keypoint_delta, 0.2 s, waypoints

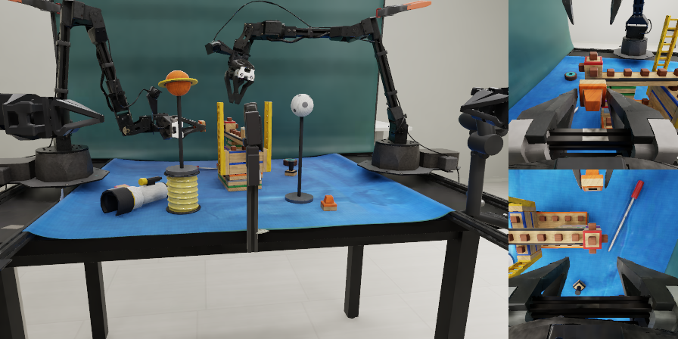R -62 31 1112, -24 97 -9, -33 0 94, 56. L -165 110 1076, 95 -2 32, 32 0 -95, 30. Camera 274, 0 22 98, 100 0 0

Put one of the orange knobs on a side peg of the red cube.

R500500500501500496498500504 L500502499497502511504502490
